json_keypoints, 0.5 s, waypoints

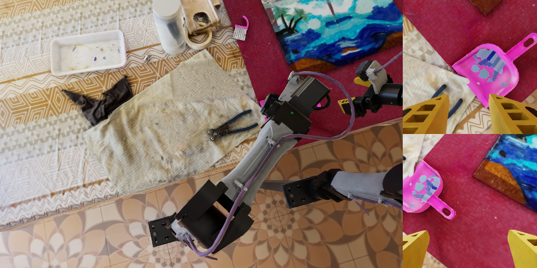R 263 -367 138, 49 36 -80, 58 -82 -1, 84. L 274 -146 135, 38 -31 -87, -65 -76 -1, 39. Camera 129 131 802, 18 -5 -98, -26 -97 0
{"right": {"points": [204.0, -410.3, 233.3, 232.7, -325.2, 138.4, 292.6, -409.6, 137.2]}, "left": {"points": [228.4, -109.2, 240.2, 254.5, -168.5, 135.0, 292.7, -123.7, 135.7]}}

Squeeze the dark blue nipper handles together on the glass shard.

{"right": {"points": [203.4, -410.2, 232.9, 232.4, -325.4, 137.8, 292.9, -409.4, 137.8]}, "left": {"points": [220.8, -102.9, 265.1, 248.3, -164.9, 161.7, 286.9, -119.3, 161.8]}}
